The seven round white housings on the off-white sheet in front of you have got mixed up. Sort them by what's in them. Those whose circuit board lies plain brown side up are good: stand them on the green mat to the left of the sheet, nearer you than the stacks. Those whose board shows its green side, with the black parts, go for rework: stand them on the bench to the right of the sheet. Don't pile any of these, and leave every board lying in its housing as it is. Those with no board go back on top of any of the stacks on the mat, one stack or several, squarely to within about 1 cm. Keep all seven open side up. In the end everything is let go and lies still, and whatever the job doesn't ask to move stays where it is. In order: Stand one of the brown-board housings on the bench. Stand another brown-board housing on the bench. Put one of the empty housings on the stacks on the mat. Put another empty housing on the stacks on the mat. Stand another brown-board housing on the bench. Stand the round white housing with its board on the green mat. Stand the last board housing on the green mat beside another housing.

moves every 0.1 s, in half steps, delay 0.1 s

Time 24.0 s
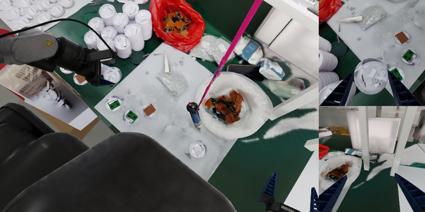C574 R593664244539528588592498460101e506647153 L453693339557582506511500401067e375602296

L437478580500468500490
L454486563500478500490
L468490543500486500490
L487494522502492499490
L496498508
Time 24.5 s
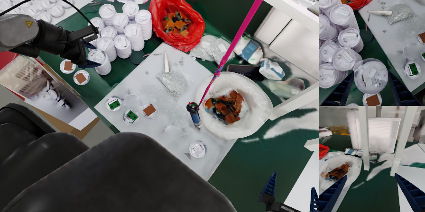C574 R593664244539528588592498460101e506647153 L441688355554582517531500405067e374601293

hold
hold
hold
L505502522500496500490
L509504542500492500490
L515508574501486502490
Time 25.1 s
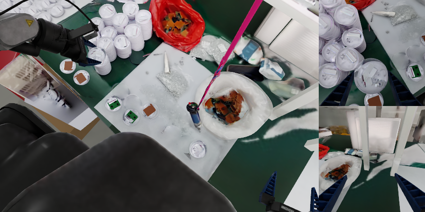C574 R593664244539528588592498460101e506647153 L441689358554582519534500406067e375602294

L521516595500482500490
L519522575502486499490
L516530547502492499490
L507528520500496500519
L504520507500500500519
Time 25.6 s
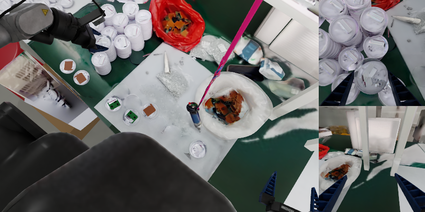C574 R593664244539528588592498460101e506647153 L444694374551582526544500410068e383610303

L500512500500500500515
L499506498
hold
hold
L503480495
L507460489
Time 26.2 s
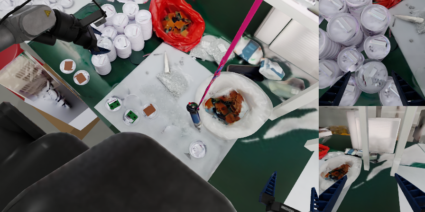C574 R593664244539528588592498460101e506647153 L445696374551582526545500410084e383611303

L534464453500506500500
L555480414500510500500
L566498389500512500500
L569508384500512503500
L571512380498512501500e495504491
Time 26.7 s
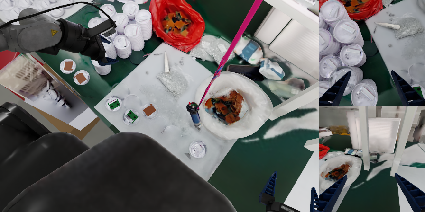C574 R593664244539528588592498460101e506647153 L457690357553582524540500409084e379602301

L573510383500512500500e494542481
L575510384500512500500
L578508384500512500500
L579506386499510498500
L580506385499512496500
